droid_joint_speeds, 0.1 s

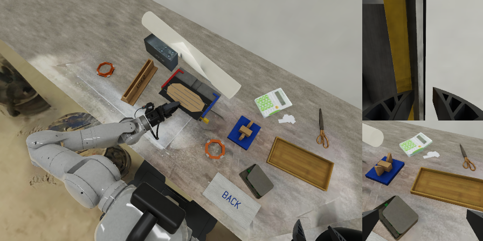R joints 6 49 21 -125 68 48 55, 260 -410 287, 75 32 -59, 40 -92 1, 89. L joints 117 -22 -75 -120 -143 -12 -25, 434 212 93, 92 -39 0, 0 0 100, 28. Camera 119 -26 954, 28 20 -94, 57 -82 0

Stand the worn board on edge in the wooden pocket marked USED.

[0.00, 0.00, 0.00, 0.00, 0.00, 0.00, 0.00, 0.01, 0.01, 0.00, -0.01, 0.03, 0.00, 0.02, -0.02, 1.00]
